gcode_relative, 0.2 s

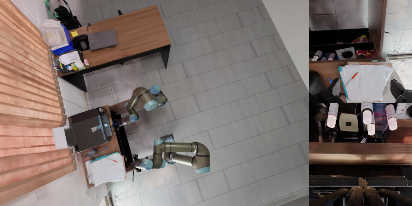R 568 -29 60, 89 5 -45, -5 100 0, 0. L 375 372 290, 46 3 -89, -1 100 3, 88. Camera 129 156 1727, -5 -19 -98, -97 25 0

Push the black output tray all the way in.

T1 G91 G1 X1.9 Y-0.3 Z-0.5
